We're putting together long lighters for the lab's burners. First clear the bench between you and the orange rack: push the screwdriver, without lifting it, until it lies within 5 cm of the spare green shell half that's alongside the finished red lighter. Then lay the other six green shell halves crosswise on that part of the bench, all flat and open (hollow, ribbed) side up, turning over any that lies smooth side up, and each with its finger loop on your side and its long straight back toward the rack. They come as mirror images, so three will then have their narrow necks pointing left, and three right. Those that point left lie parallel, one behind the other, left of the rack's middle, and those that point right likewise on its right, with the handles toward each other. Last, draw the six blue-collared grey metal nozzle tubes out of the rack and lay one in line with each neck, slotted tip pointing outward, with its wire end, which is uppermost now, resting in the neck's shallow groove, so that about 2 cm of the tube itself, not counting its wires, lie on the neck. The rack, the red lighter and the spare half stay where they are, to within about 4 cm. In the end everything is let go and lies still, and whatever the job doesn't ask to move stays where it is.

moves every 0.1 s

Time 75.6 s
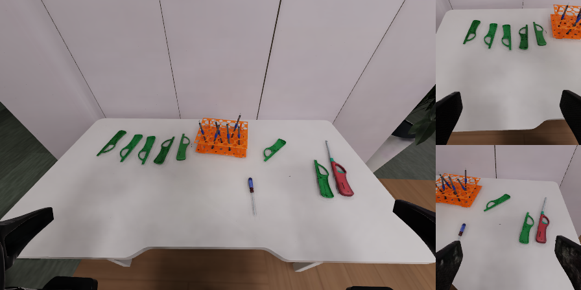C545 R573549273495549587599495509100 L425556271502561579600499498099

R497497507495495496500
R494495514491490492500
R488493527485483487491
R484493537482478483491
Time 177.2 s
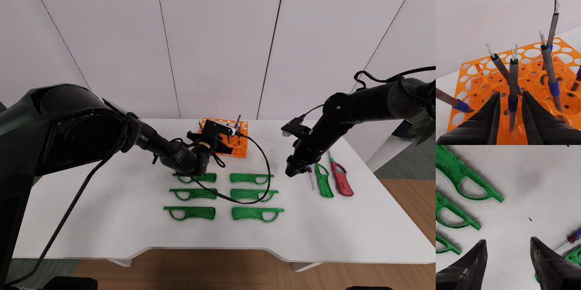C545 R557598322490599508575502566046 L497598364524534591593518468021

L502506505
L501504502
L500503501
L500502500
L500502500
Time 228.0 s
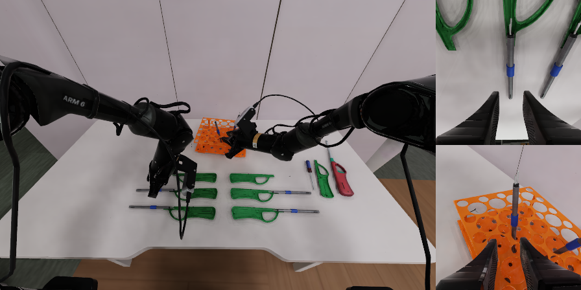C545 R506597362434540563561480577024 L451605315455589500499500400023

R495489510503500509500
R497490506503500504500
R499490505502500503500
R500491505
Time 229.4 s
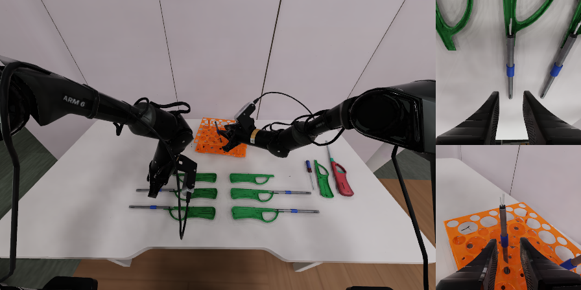C545 R503594368431533565563481576024 L451605315455589500499500400023

R483514513
R487514508497500499500
R491512505497501499500
R495509502
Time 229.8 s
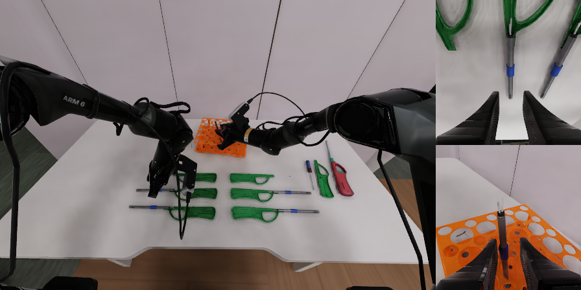C545 R500596371431533565563482576024 L451605315455589500499500400023

R496508499
R497507499
R498507499
R498507499
R498507498
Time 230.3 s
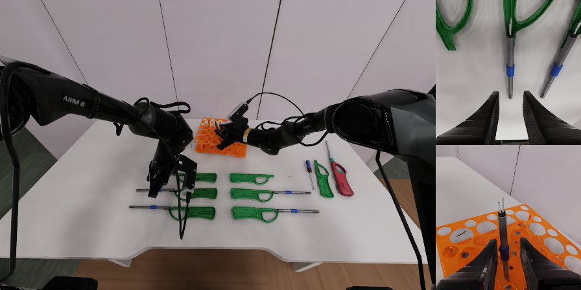C545 R499597371432534565563482576024 L451605315455589500499500400023

R498506498
R499503499
R500501500500500500482
R501500500500500500482
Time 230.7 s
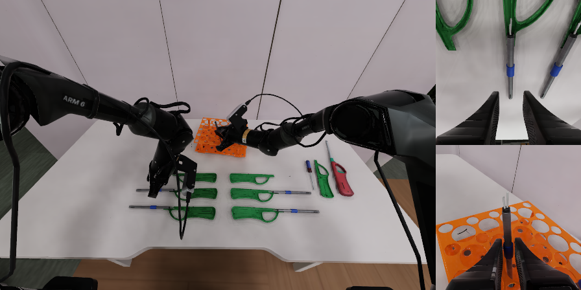C545 R499598371432535564563483576011 L451605315455589500499500400023

R501500500500500500494
hold
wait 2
R503499501499500504500
R506497502498500508500
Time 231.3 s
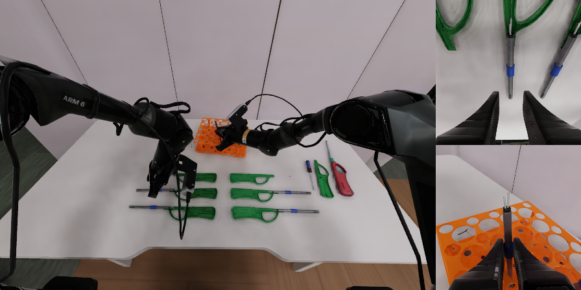C545 R499598371432535564563483576010 L451605315455589500499500400023

R506494501498499511500
R508490501498499511500
R505481500499499508500
R502474498499499504500
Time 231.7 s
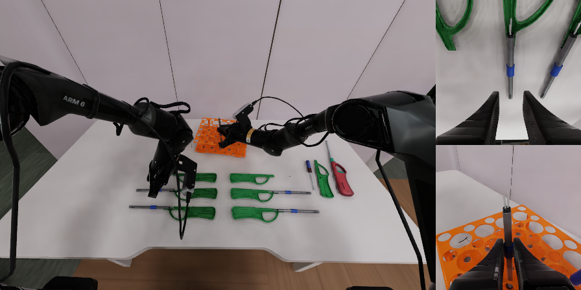C545 R501595372429529564565494575010 L451605315455589500499500400023

R500464497
R500457498
R501462498
R501470498
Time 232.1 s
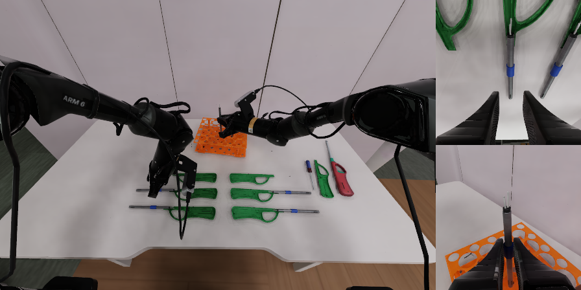C545 R501583372428527564565495576010 L451605315455589500499500400023

R501483498
R501491498
R501495498
R501495499
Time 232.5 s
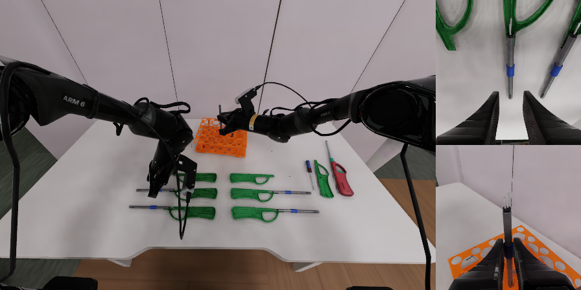C545 R501582372428528564565496576010 L451605315455589500499500400023

R501494499
R501494499
R501495499
R500498499
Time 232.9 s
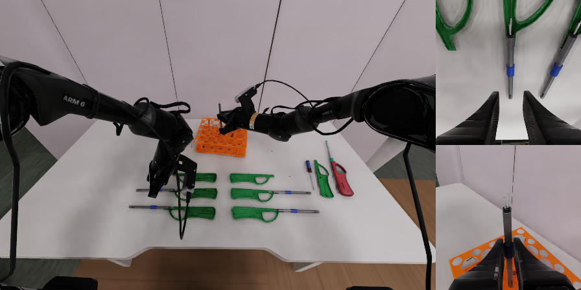C545 R501580371428528563565494576010 L451605315455589500499500400023

hold
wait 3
R508497505502504493500
R516495509504507486500
R530491511505512476500
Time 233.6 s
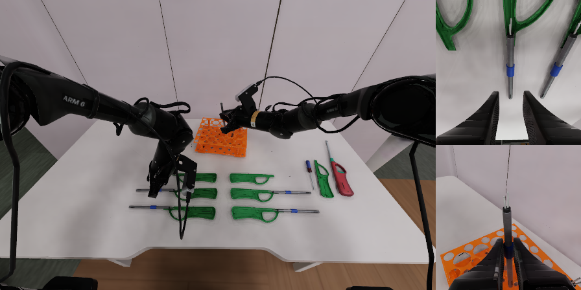C545 R503580372432532566566489574010 L451605315455589500499500400023

R539488511505515470500
R544489501501514465500
R547491491497512463500
R546500475490506463500
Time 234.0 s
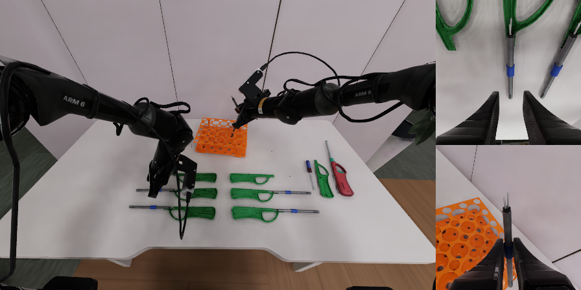C545 R519575373462553576566458563010 L451605315455589500499500400023

R544507465485502463500
R539519456479497466500
R535526451475494468500
R533535449473491471500
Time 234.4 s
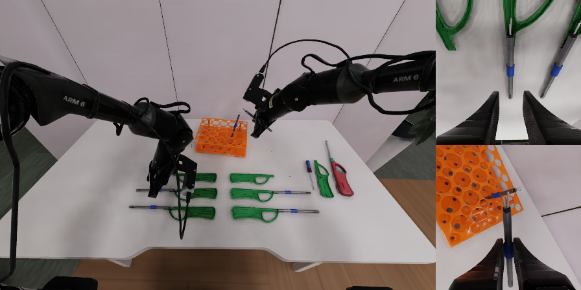C545 R533580360486579560546451574010 L451605315455589500499500400023

R532540449472489472500
R532545451471487473500
R533549453470487474500
R534552454468487476500
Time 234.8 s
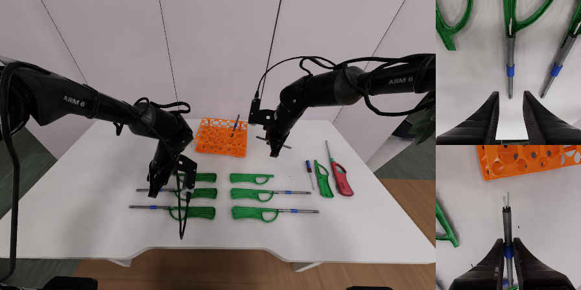C545 R542590346504593536525464590010 L451605315455589500499500400023

R536551453467487477500
R533546457469488480500
R530542462472489483500
R520537476482493489500
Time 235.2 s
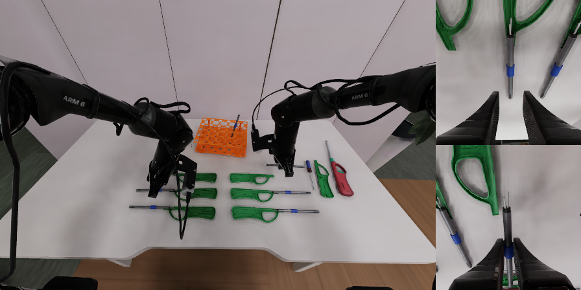C545 R552606331522597505507494600010 L451605315455589500499500400023

R512532488490496494500
R506522495496498497500
R503514497
R502508499
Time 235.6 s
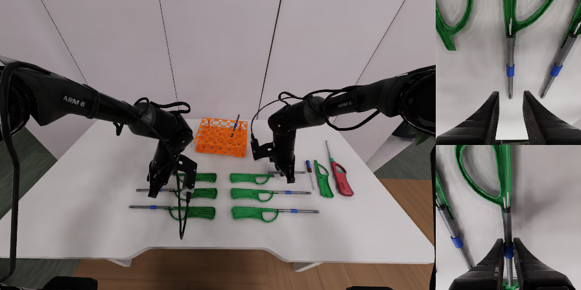C545 R555612328526596499503501600010 L451605315455589500499500400023

R502506499
R502506498
R502506498
R502505498
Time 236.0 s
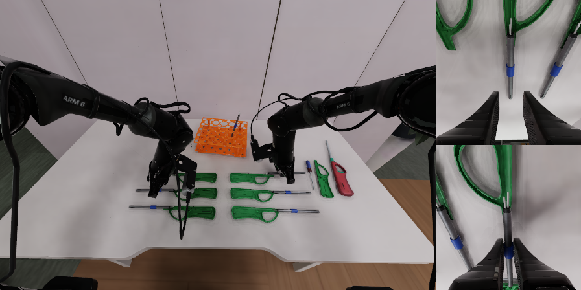C545 R555613328527596498502501600010 L451605315455589500499500400023

R501503499
R501502500
hold
hold
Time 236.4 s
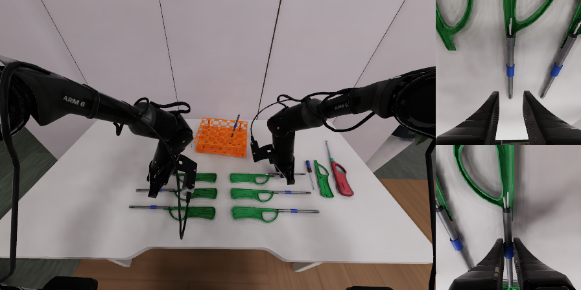C545 R555614328527596497502502600010 L451605315455589500499500400023

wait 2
R501502500500500503500
R502504500500499505500
R502506499500499504500
R499505499499500503500
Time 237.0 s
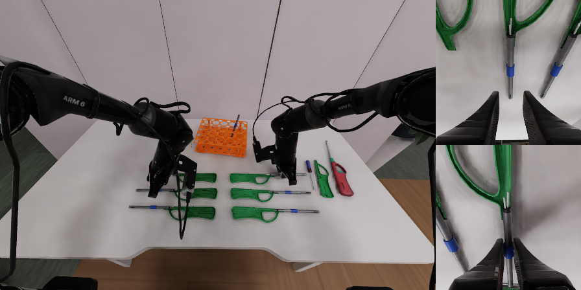C545 R557615328525597498502501600010 L451605315455589500499500400023

R497504499
R497503498
R497502499
R497501499
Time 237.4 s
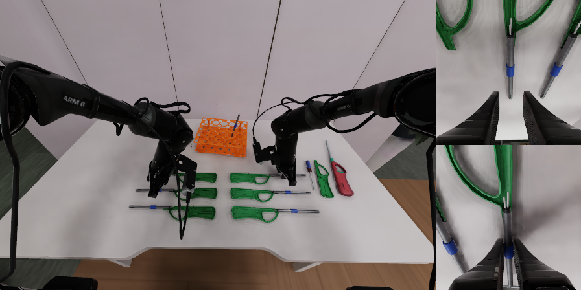C545 R557616328525597498502502600010 L451605315455589500499500400023

R497501499
R497501499
R497501499
R498500499
hold
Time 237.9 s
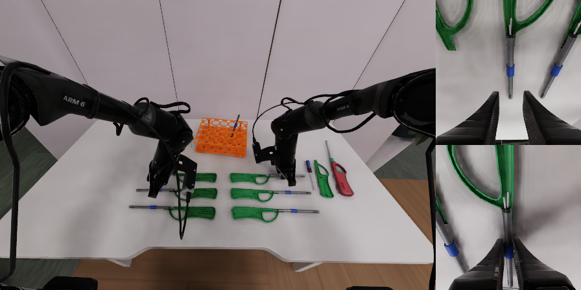C545 R556616328524597497502502600010 L451605315455589500499500400023

hold
R500500500501499500515
R500500500501499500515
R500499500500500500509
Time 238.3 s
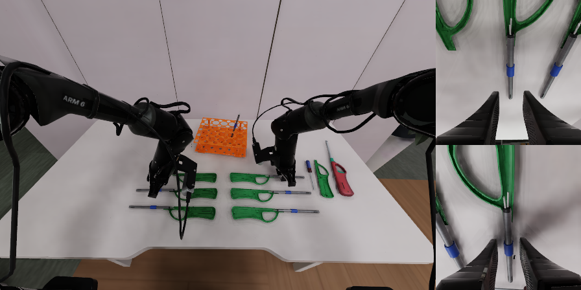C545 R556617328523597498502502600023 L451605315455589500499500400023

hold
hold
hold
hold
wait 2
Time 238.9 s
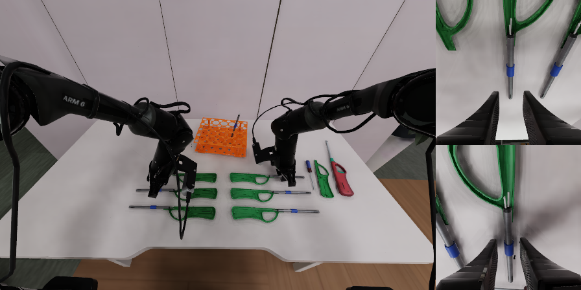C545 R556617328523597497502502600023 L451605315455589500499500400023

hold
hold
hold
R500487501 L513500508504498494500
R500475501 L526501515507496488500
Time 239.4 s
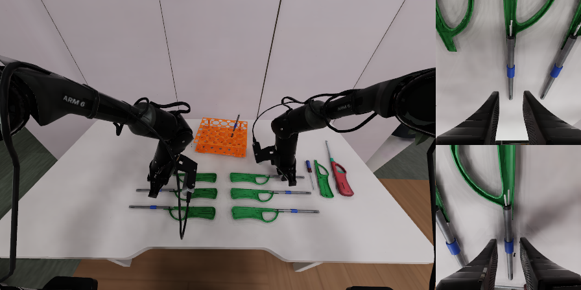C545 R556615328524597497502503600023 L453606316457590501500501400023

R509465493501504502500 L546497529513493478500
R517460484502507503500 L562493541518490471500
R524468478503517506500 L568485548520488467500
R527477476503524508500 L569479551521487465500
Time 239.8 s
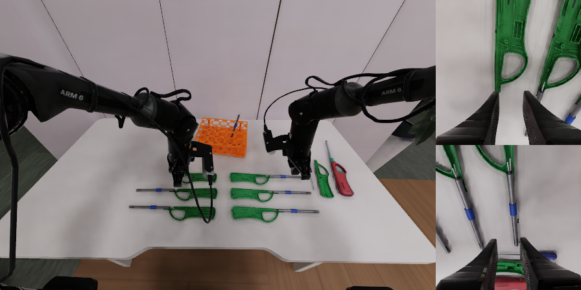C545 R561602324519598498512499599023 L471604326484598514512516402023

R521487482504531511500 L566475553521487465500
R513492490506535512500 L564474556521486465500
R506496497507537513500 L560476558521486465500
R502498502508538514500 L557480558520485465500
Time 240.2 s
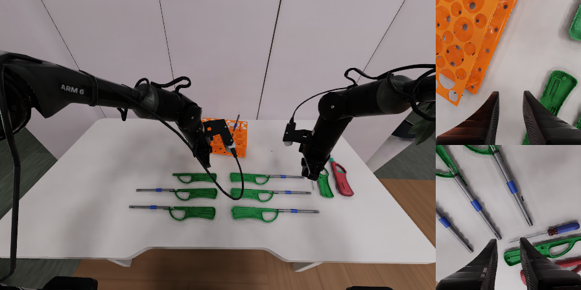C545 R566598320508600498544498590023 L489598340514593533531528409023

R501499503508537513500 L551487557519485465500
R500499504508536513500 L548490557519485465500
R500499503506529510500 L540492555520485464500
R500499503505523508500 L535493552520485463500
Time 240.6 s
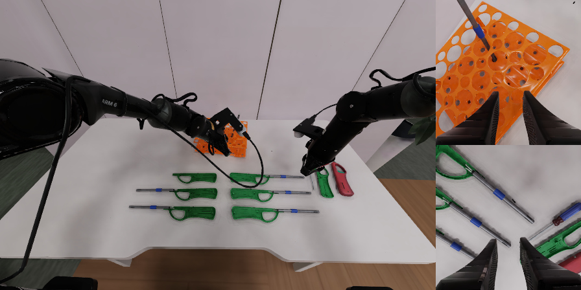C545 R567598321495600505575500566023 L504598356538575554555528421023

R500500503503514505500 L526491547519486464500
R501501502502507502500 L518490542518487465500
R501501502502503501500 L510487533515489471500
L505485525513492477500
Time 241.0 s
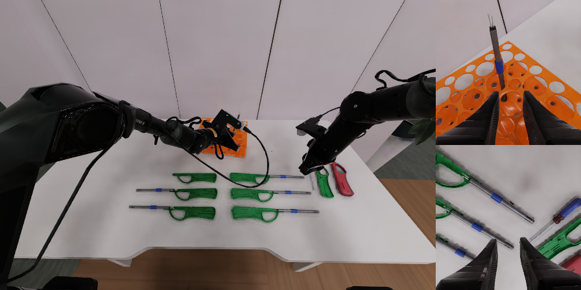C545 R567597322492599508581502558023 L512599368552546572574517435023

L502486517509495485500
L501488511505497491500
L500490508503498495500
L499492507502498496500
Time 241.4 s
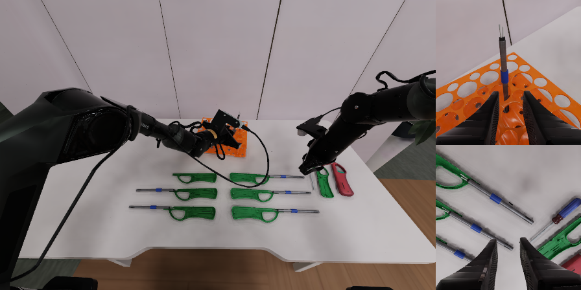C545 R567598322492599509582502558023 L513598370554539575577514438023

L499492507503498497500
L499492507503498497500
L499494506502499498500
L499497504
